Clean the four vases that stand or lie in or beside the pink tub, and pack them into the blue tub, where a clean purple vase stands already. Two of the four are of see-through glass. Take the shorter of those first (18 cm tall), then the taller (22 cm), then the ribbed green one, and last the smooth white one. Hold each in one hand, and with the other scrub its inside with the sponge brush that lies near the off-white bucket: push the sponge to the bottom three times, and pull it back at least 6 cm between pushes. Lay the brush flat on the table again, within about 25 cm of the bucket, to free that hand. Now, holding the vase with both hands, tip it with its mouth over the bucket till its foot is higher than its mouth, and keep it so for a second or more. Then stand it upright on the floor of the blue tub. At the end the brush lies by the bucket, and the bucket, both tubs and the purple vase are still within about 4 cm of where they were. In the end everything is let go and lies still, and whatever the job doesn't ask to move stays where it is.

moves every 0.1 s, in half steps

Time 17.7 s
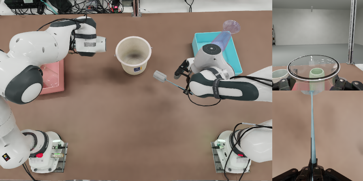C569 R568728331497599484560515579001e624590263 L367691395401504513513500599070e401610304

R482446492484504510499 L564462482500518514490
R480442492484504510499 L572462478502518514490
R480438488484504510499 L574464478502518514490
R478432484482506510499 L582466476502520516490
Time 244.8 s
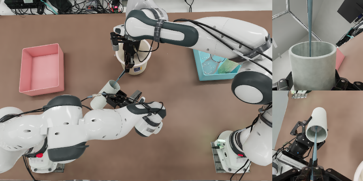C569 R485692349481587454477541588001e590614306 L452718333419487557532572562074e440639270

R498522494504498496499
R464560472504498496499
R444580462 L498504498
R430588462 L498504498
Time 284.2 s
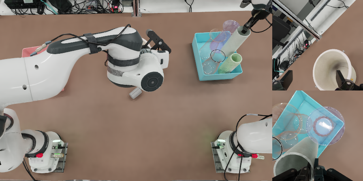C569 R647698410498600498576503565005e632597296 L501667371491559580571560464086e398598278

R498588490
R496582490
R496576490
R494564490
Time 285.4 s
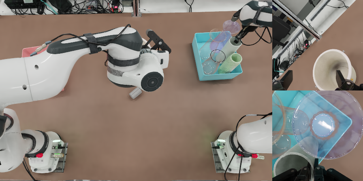C569 R648718410499600497575502566005e632600303 L501667371491559580571560464086e398598278

R490524490
R490520490
R490514492
R490508492
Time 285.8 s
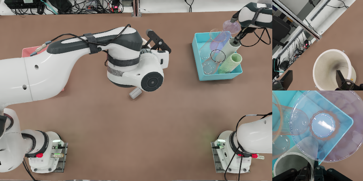C569 R648720410499600497575502566005e632601304 L501667371491559580571560464086e398598278

R490508490
R490508490
R490508490
R490506490
R490506490
R490506490
R490506490
R490506490
R490506490
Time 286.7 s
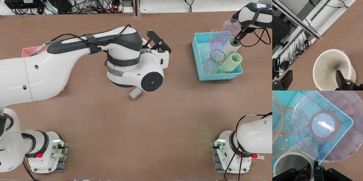C569 R648720410499600498575502566005e632601304 L501667371491559580571560464086e398598278

R490506490
R490506490
R490506492
R492506492
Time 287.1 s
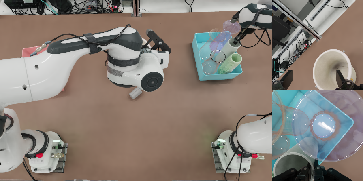C569 R648720409499600499575501566005e632600303 L501667371491559580571560464086e398598278

R494506492
R494506492
R494506492496500502521
R494504494496500500521
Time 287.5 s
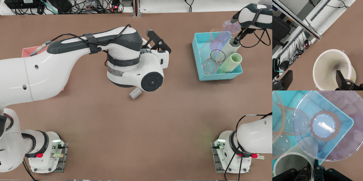C569 R647721409499600499575502566010e632600303 L501667371491559580571560464086e398598278

R494504494496500500521
R498500496498500500511
R504482504
R508468508
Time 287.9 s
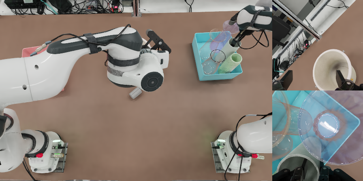C569 R646722408498600497574503567026e632600303 L501667371491559580571560464086e398598278

R510440510
R510414510
R510380506
R510358504
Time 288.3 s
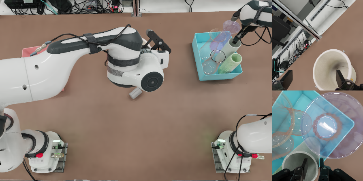C569 R646716409498600498574503567026e632599301 L501667371491559580571560464086e398598278

R510354500
R510360500
R510388498
R512414500
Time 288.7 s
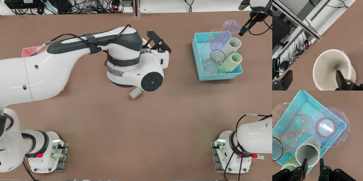C569 R645697409497600499574503567026e632596295 L501667371491559580571560464086e398598278

R512446500
R514466500
R514476500496502496500
R514478500496502496500
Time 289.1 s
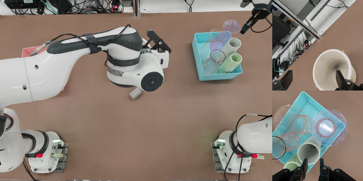C569 R645694409497600499574503567026e632596294 L501667371491559580571560464086e398598278

R514478500
R514478500
R516478500
R516478500
R516478500
R516478500
R516478500
R514480502
R512486502
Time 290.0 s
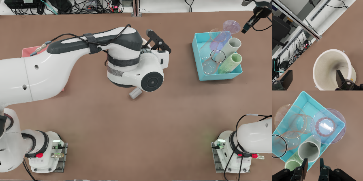C569 R646692409497600498574504567026e632596294 L501667371491559580571560464086e398598278

R508494502
R506500502
R506504500
R506504500
R506504500
R506504500
